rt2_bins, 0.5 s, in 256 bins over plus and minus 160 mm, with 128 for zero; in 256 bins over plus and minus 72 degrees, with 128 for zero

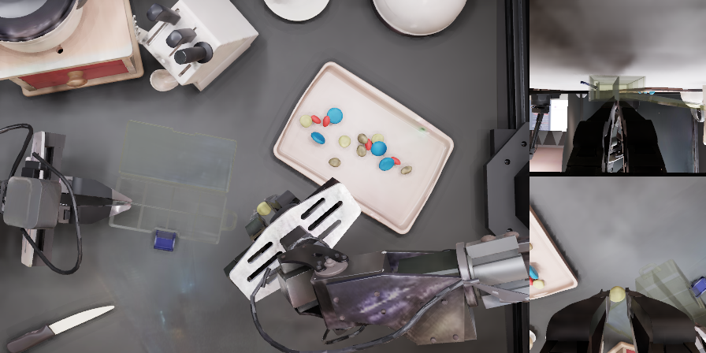R -17 -58 74, 21 12 -97, -63 77 -4, 13. L -4 115 36, -9 -89 -44, 99 -10 0, 1. Camera -2 19 702, 4 -12 -99, -1 -99 12

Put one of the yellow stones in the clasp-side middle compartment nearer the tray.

0 117 186 115 139 118 109 255 128 128 129 128 127 128 255
